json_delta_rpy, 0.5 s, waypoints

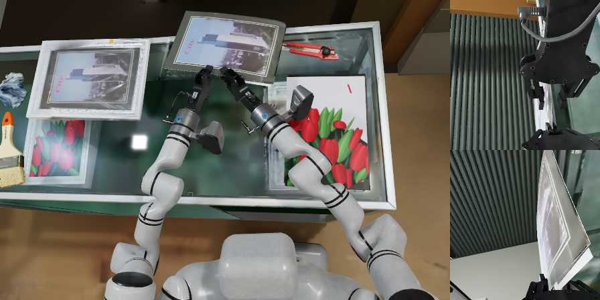R 516 114 79, 76 64 -10, -18 5 -98, 27. L 534 158 79, 95 -25 -18, -17 4 -98, 2. Camera 125 -18 849, 24 16 -96, 4 -99 -15

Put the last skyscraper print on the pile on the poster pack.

{"right": {"position": {"x": -49.2, "y": -41.6, "z": 14.8}, "rotation": {"roll": -3.4, "pitch": 3.0, "yaw": 0.6}, "grip": 0.45}, "left": {"position": {"x": 0.0, "y": 0.0, "z": -0.1}, "rotation": {"roll": 0.1, "pitch": -0.1, "yaw": 0.0}, "grip": 0.00}}
